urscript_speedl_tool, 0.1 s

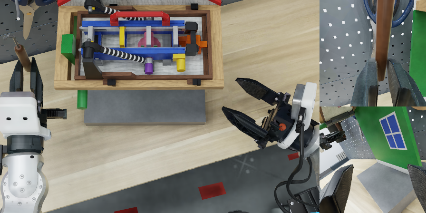R 121 663 196, -86 -12 49, 41 42 81, 66. L -193 590 223, -7 0 100, 99 15 7, 12. Camera 791, 0 96 26, 100 0 0

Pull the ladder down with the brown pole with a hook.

speedl(in_tool([-0.013, 0.020, 0.022, 0.07, -0.20, 0.63]), a=5) # right
rq_move(47) # right
speedl(in_tool([-0.009, 0.054, -0.032, -0.47, -0.08, -0.27]), a=5) # left
rq_move(255) # left
